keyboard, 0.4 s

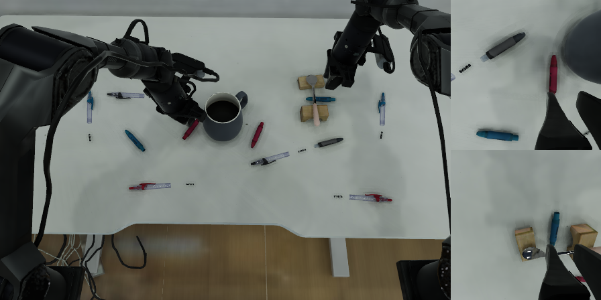R 244 756 528, -17 98 -10, -2 -11 -99, 27. L -89 758 430, 19 98 7, 84 -12 -53, 29. Camera 826, 0 91 42, 100 0 0

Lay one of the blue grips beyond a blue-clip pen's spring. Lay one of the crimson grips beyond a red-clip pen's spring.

R> d1 f36 s7 k1 e1 L> d1 f35 s4 x1
